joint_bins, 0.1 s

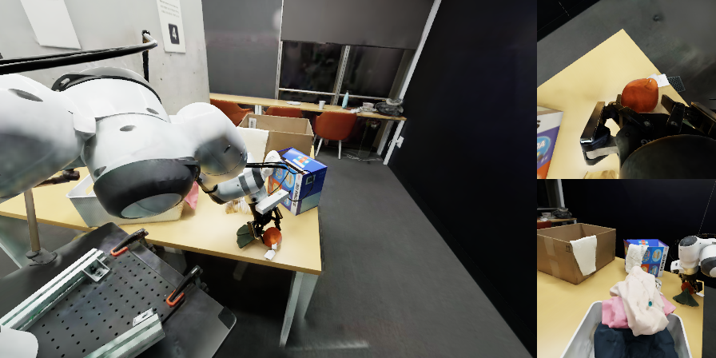R joints -37 67 37 -85 -81 119 -38, 659 -183 35, -2 -47 -88, -98 21 -8, 89. Camera 161 -452 645, 73 44 -52, 55 -83 7

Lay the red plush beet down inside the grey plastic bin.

128 129 127 129 127 129 128 255
